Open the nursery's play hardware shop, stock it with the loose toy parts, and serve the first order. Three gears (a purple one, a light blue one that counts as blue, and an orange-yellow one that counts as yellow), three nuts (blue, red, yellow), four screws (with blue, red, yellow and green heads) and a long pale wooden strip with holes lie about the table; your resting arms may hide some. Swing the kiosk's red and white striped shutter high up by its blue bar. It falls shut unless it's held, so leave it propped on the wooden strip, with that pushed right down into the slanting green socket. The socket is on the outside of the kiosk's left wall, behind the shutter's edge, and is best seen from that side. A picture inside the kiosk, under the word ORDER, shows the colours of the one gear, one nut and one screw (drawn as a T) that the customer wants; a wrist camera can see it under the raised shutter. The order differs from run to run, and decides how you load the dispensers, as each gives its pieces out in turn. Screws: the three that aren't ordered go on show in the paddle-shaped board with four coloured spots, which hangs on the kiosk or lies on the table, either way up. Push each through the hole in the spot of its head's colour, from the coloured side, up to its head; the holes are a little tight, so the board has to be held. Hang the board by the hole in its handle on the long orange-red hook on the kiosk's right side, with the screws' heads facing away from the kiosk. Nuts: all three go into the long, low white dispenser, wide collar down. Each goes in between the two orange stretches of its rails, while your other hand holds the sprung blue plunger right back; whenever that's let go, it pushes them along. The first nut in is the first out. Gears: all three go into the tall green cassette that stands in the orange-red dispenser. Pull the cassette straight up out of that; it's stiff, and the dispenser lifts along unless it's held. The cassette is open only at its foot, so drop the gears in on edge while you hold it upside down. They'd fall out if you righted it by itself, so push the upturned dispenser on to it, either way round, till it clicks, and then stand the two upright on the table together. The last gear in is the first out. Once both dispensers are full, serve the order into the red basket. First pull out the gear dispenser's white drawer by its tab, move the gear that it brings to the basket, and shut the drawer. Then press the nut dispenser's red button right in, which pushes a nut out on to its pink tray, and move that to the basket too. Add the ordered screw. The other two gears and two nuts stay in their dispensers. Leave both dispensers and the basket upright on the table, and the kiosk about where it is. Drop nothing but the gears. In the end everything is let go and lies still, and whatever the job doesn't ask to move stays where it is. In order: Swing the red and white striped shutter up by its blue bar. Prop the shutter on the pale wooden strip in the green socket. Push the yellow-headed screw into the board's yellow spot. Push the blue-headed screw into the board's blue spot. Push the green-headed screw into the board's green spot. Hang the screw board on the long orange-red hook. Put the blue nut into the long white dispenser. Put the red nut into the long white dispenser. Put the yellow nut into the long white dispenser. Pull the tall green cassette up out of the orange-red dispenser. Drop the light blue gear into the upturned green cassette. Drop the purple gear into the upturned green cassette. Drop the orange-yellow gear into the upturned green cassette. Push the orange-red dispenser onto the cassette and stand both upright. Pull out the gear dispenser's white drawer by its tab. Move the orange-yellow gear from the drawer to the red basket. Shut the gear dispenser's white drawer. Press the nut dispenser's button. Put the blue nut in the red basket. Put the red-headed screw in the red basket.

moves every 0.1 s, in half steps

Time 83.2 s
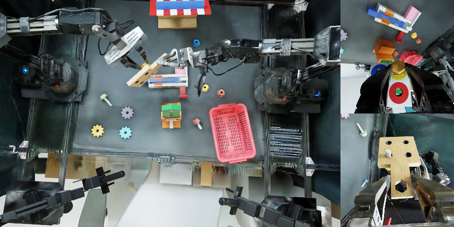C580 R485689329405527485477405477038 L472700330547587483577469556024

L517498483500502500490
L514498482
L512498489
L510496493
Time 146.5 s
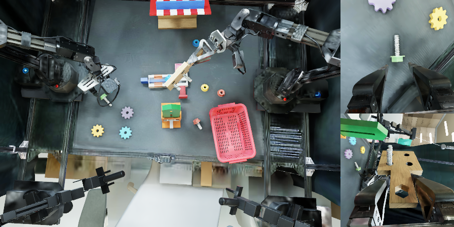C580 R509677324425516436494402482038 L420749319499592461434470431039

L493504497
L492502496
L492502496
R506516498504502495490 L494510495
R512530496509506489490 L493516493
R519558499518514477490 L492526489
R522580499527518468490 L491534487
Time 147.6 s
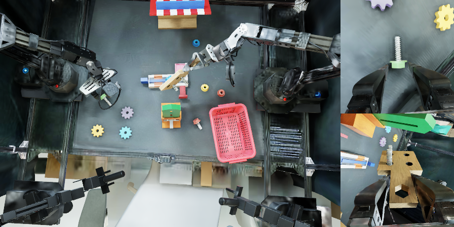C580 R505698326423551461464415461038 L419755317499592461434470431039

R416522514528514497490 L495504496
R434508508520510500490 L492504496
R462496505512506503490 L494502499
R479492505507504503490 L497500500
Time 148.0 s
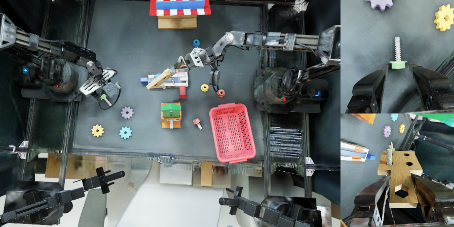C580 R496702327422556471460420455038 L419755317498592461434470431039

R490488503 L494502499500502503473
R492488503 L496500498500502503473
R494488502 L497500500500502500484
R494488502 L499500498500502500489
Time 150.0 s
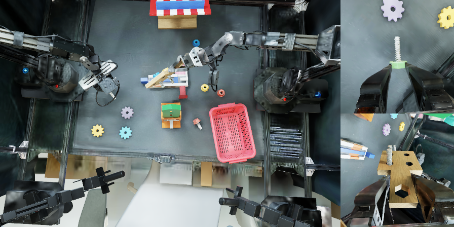C580 R495701327422556472460421454038 L427743322510595472425489435024

R497496500 L619410555540522436490
R497496500 L619398552539522435490
R498496501 L615382543539522435490
R499496498 L609370537537522436490
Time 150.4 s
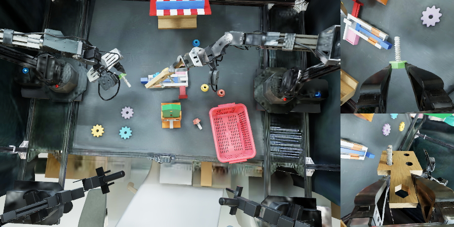C580 R495701327422556472460421454038 L448725332546588493421538452024

R498496501 L596366527534520438490
R497496500 L584368521532518442490
R499496498 L570400511524514455490
R497496500 L560430504518510467490
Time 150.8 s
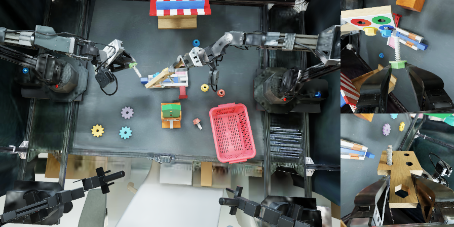C580 R495701327422556472460421454038 L460709336568573501431565468024

R498496501 L550468498510506480490
R498496501 L546496496505502489490
R498496501 L537504493500500493490
R497494500 L528500494
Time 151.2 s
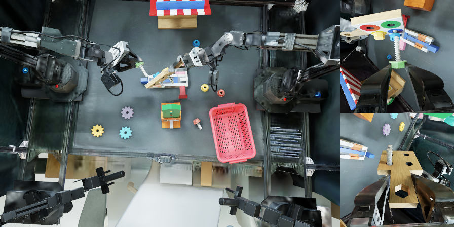C580 R495701327422556472460421454038 L466708336573568503435572474024

R498496501 L519494496
L515494497
L510490497
R497496500 L509490499
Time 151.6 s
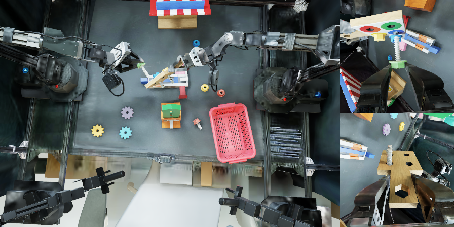C580 R495701327422555472460421454038 L467708336574567503435572475024

L509490499
R500496500 L509490499
L509488499
L509488499
L509490499
L509488499
L509488499
L509490499
L509488499
L509490499
L509490499
L509490499
L509490499
L509490496
L509490499
L509488499
L509490499
L509490499
L509490499
L509490499
L512486496495500496490
L515484494494502495490
L519482496490504493490
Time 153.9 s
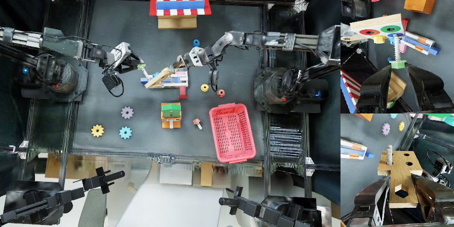C580 R495700327422555472461421454038 L468708334574567500435572476024

L520478500490502490490
L517480503491498491490
L512484503494498495490
L511486502496498495490
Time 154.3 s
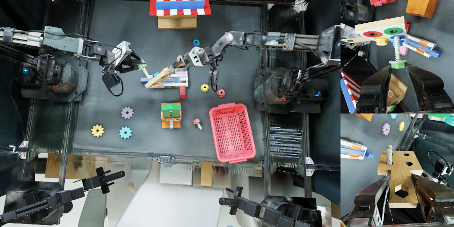C580 R495700327422555472461421454038 L469707334575566496435572475024

L511486505496496495490
L508490504498496497490
L503494500
L503494500
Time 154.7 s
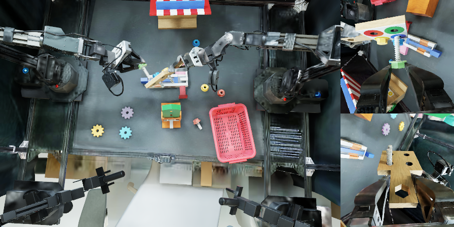C580 R495700327422555472461420454038 L469707335575566497436572474024

L503494500
L503494498
L504496499
L503496498
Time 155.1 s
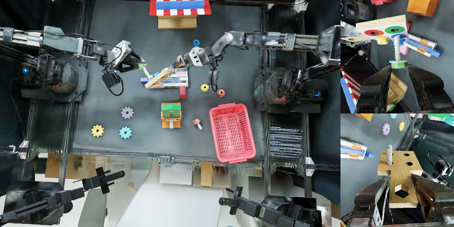C580 R495700327422555472461420454038 L469707335575566497436573474024

L503496498
L504496499
L504494499
L503498500
L503496498
L504494499
L504496499
L504496499
L504494499
L504494499
L504496499
L503496498
L504496499
L504494499
L506494498
L508494497
L509492496
L513492493
L516490491
L519486489
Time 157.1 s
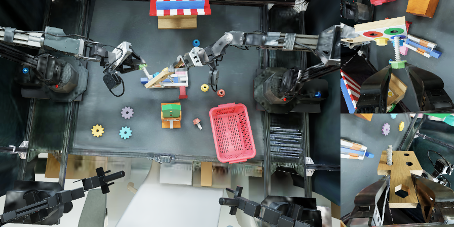C580 R495700327422555472461420454038 L469707334575566497436572474024

L521488488
L519488486
L519488486
L519488486
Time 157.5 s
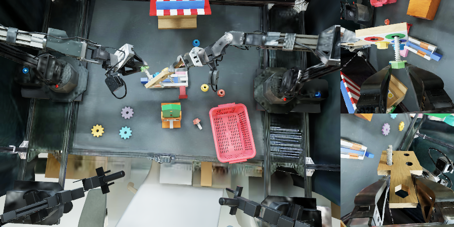C580 R495700327422555472461420454038 L471707332575566498435572474024

L518488484
L517490485
L514490485
L515488487
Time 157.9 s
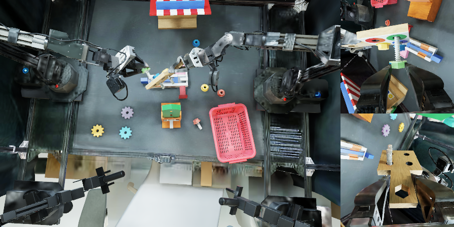C580 R495700327422555471461421454038 L472707331575566498436572474024

R498500504 L515486489
L511488492
L511486495
L510490493
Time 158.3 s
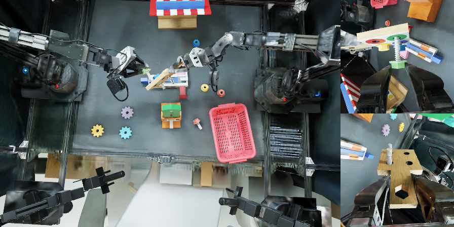C580 R495700327422555471461421454038 L472708330575566498436572474024

L505494494
L501498494
L500498497
hold
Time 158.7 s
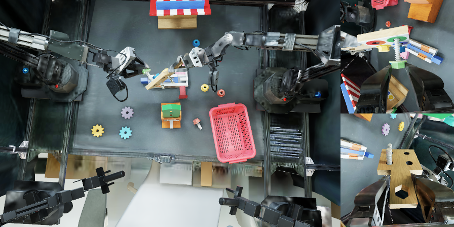C580 R494700327422555472461421454038 L472708330576565497436573474024

hold
hold
hold
hold
L502498499
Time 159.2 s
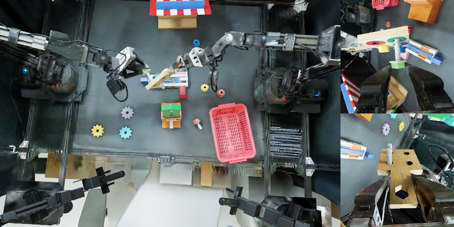C580 R494700327422555472461420454038 L472708330576565497437573473024

L502498499499496498490
L502498496
L502496496500496497490
L505496494500496497490
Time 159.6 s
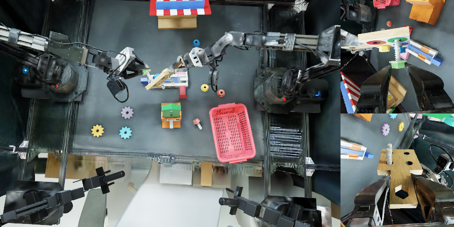C580 R494700327422555471461420454038 L472707329577564499438573471024

L507496493500496497490
L511498487
L514496485
L516496481
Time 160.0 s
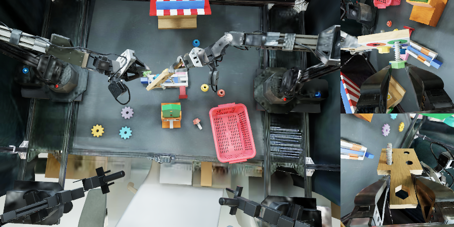C580 R494700327422555471461421454038 L473708328577564500439573469024

L518494480500500497490
L515492484
L513492488
L510490493
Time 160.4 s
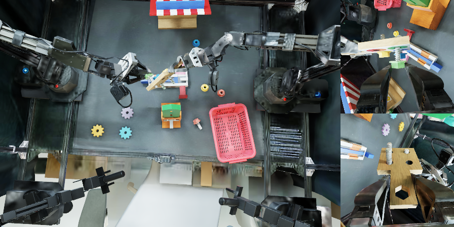C580 R494700327422555471461421454038 L475709325577564500439573469024

L506492495
L508490497
L508490497
L502494496
L499496498
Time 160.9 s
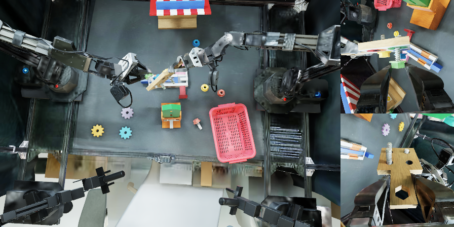C580 R494700327422555472461420454038 L475709325577564500439573469024

L499496498
L499496498
L499496498
L500496497
L500496497
L500494497
L500494497
L500496497
L500494497
hold
L500496497
L500494497
L500496497
L502494496
L503496493
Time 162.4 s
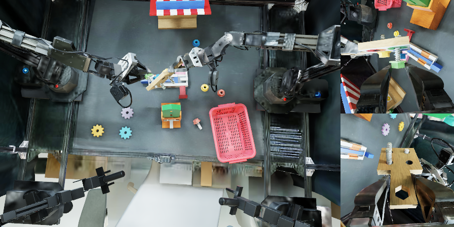C580 R494700327422555472461420454038 L474709325577564500440573469024

L507496490
L512496486502498499490
L516494481
L519492479500498497490
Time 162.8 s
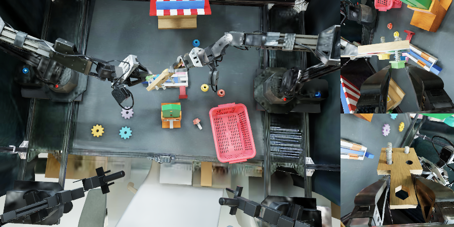C580 R494700327422555471461421453038 L475709324577564501440573468024

L519492479
L519492479502498496490
L517492483
L515494484
